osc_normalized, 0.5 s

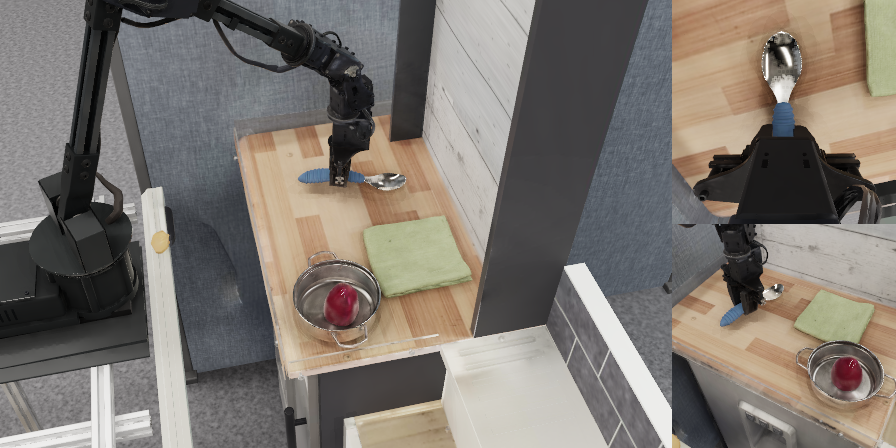R 305 114 26, -5 -1 -100, -27 -96 3, 21. Camera 135 -618 702, 15 68 -72, 98 -22 0

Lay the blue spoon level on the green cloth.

[0.159, -0.457, 0.108, -0.008, 0.003, -0.414, 1.00]
